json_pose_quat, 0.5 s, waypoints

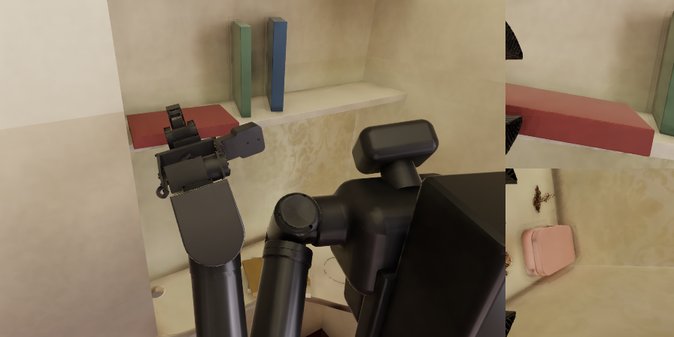R 262 -225 192, 95 13 -28, 13 -99 -2, 105. L 163 439 659, 99 16 -7, -4 -18 -98, 51. Camera -509 377 914, 87 -12 -48, -14 -99 0
{"right": {"position": [0.262, -0.225, 0.192], "rotation": [0.049, -0.800, -0.046, -0.596], "gripper": 0.105}, "left": {"position": [0.163, 0.439, 0.659], "rotation": [0.478, -0.595, 0.423, -0.488], "gripper": 0.051}}

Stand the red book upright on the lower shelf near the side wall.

{"left": {"position": [0.186, 0.421, 0.630], "rotation": [0.520, -0.527, 0.473, -0.477], "gripper": 0.050}}
